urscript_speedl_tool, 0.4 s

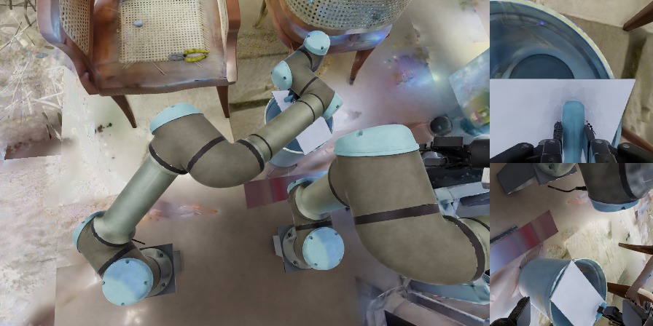R 547 676 225, -60 77 20, -73 -64 26, 87. L 259 942 555, 0 100 0, -40 0 91, 21. Camera 1332, 6 96 27, 100 -7 0

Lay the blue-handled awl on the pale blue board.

speedl(in_tool([0.000, 0.000, 0.000, 0.00, 0.00, 0.00]), a=5) # right
rq_move(0) # right
speedl(in_tool([0.003, 0.010, 0.034, 0.00, 0.00, 0.00]), a=5) # left
rq_move(255) # left
